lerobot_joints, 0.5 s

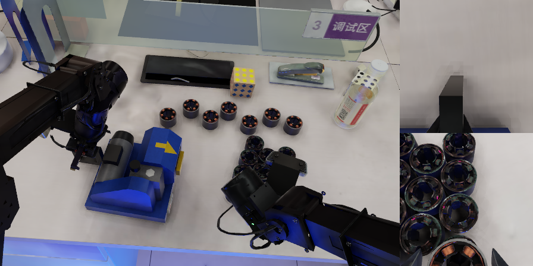R joints 39 87 47 -30 38 58, 299 -187 67, 58 -29 -76, -42 -91 2, 55. L joints -20 127 110 -74 -19 -99, 420 211 61, 6 31 -95, 98 -19 0, 14. Camera 3 -2 715, 58 -5 -82, -3 -100 4
{"right_j1.pos": 39.4, "right_j2.pos": 86.6, "right_j3.pos": 47.2, "right_j4.pos": -29.6, "right_j5.pos": 38.1, "right_j6.pos": 57.6, "right_grip.pos": 63, "left_j1.pos": -19.7, "left_j2.pos": 127.2, "left_j3.pos": 110.0, "left_j4.pos": -73.9, "left_j5.pos": -18.9, "left_j6.pos": -99.0, "left_grip.pos": 16}

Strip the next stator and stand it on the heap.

{"right_j1.pos": 39.1, "right_j2.pos": 82.5, "right_j3.pos": 50.5, "right_j4.pos": -35.7, "right_j5.pos": 36.1, "right_j6.pos": 54.3, "right_grip.pos": 64, "left_j1.pos": -20.3, "left_j2.pos": 127.1, "left_j3.pos": 109.4, "left_j4.pos": -73.3, "left_j5.pos": -16.2, "left_j6.pos": -98.4, "left_grip.pos": 0}
